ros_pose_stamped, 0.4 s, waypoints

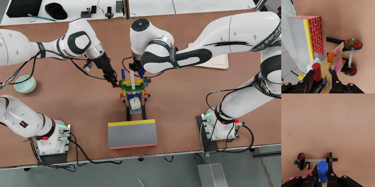R 237 -53 257, 4 -1 -100, 0 -100 2, 19. L 184 99 257, -48 -35 -80, 86 -1 -51, 38. Camera -264 -18 1050, 42 -2 -91, -8 -100 -1
right_pose: {position: {x: 0.2366, y: -0.0534, z: 0.2573}, orientation: {x: 1.000, y: 0.002, z: 0.018, w: 0.008}}
right_gripper: {position: 0.0194}
left_pose: {position: {x: 0.1844, y: 0.0993, z: 0.2573}, orientation: {x: -0.640, y: -0.702, z: 0.307, w: 0.061}}
left_gripper: {position: 0.0383}

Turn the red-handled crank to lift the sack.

right_pose: {position: {x: 0.2387, y: -0.0564, z: 0.2543}, orientation: {x: 1.000, y: 0.002, z: 0.021, w: 0.008}}
right_gripper: {position: 0.0004}
left_pose: {position: {x: 0.1978, y: 0.1090, z: 0.2794}, orientation: {x: -0.640, y: -0.703, z: 0.306, w: 0.059}}
